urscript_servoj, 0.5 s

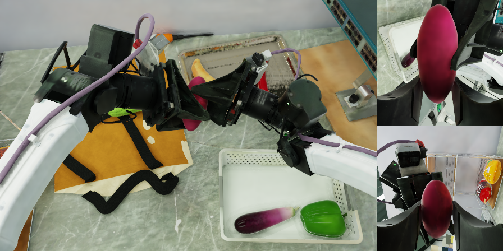R joints 24 99 51 55 -38 99, 361 0 276, 47 88 11, 0 13 -99, 41. L joints -26 99 95 -45 43 -44, 312 6 276, 15 -83 -54, -6 -55 83, 37. Camera 21 38 804, 46 -3 -89, -8 -100 -1
servoj([0.4275, 1.7281, 0.8912, 0.9649, -0.6668, 1.7195]) # right
rq_move(135) # right
servoj([-0.4559, 1.7352, 1.6636, -0.7799, 0.7574, -0.7670]) # left
rq_move(146) # left

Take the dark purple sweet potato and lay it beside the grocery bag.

servoj([0.4297, 1.7238, 0.8934, 0.9548, -0.6740, 1.7112]) # right
rq_move(255) # right
servoj([-0.4596, 1.7335, 1.6441, -0.7584, 0.7698, -0.7735]) # left
rq_move(255) # left
